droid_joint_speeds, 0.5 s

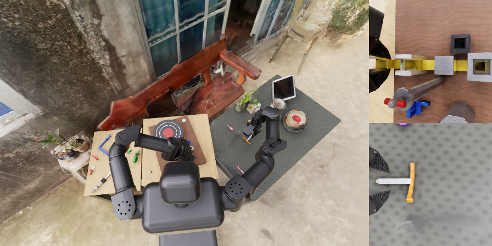R joints -76 -54 78 -33 23 -60 73, 454 -534 54, -8 -6 -99, 77 63 -10, 23. L joints -100 17 -114 -118 -161 -17 62, 245 -50 73, -26 -6 -96, 24 -97 -1, 14. Camera -93 -20 1300, 49 -3 -87, -9 -100 -2

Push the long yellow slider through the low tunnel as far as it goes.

[0.00, 0.00, 0.00, 0.00, 0.00, 0.00, 0.00, 0.75, 0.00, 0.01, 0.00, 0.01, -0.01, 0.01, 0.01, 0.92]
